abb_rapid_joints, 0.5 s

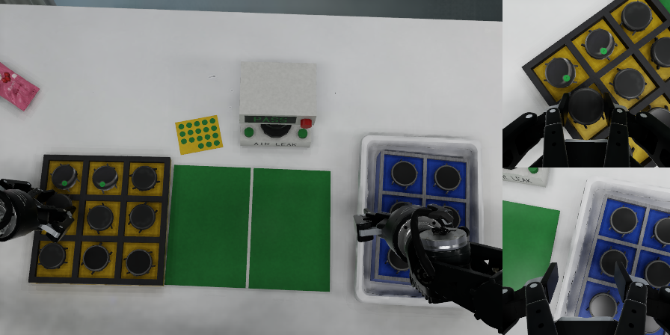R joints 72 -40 -11 101 122 -15 42, 381 -203 135, 42 9 -91, 20 -98 0, 64. L joints -46 50 -10 -64 -64 20 18, 378 350 51, 36 -24 -90, -56 -83 0, 46. Camera 155 0 1101, 28 2 -96, 7 -100 0
T_ROB_R: MoveAbsJ [71.6,-40.1,-11.4,101.0,122.5,-14.8,42.5], vmax, fine, tool0;
T_ROB_R: g_MoveTo 63.7;
T_ROB_L: MoveAbsJ [-45.6,49.8,-9.5,-64.2,-63.7,20.1,17.8], vmax, fine, tool0;
T_ROB_L: g_MoveTo 46.4;

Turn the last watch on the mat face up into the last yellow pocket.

T_ROB_R: g_MoveTo 64.3;
T_ROB_L: MoveAbsJ [-43.1,49.2,-8.9,-63.8,-63.1,17.7,16.5], vmax, fine, tool0;
T_ROB_L: g_MoveTo 28.2;
